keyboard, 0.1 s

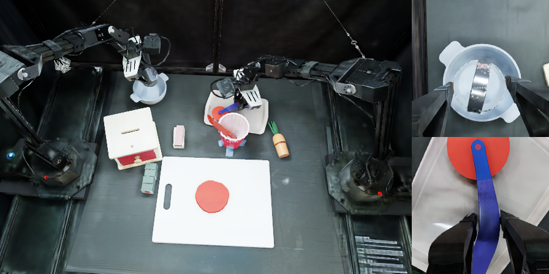R 122 929 576, -24 97 -7, -33 -2 94, 24. L -188 841 643, 42 91 2, 3 0 -100, 55. Camera 958, 1 90 43, 100 -1 0

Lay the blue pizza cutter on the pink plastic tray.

R> a1 f2 w1 x24 L> x41
